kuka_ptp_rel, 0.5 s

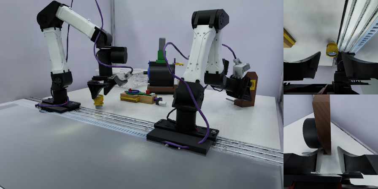R joints -6 115 43 53 37 11, 445 -444 51, 70 -67 -25, -69 -72 1, 51. L joints -71 83 51 -57 0 18, 78 123 67, 2 -3 -100, -100 -3 -2, 78. Camera -598 -497 284, 83 50 -23, 51 -86 0

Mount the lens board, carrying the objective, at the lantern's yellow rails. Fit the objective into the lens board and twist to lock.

R: PTP_REL {A1 -0.06, A2 0.02, A3 -0.01, A4 -0.03, A5 -0.20, A6 -0.06}
R: GRIP(50.4)
L: PTP_REL {A1 -0.14, A2 -0.10, A3 0.01, A4 -0.15, A5 0.00, A6 -0.15}
L: GRIP(78.1)
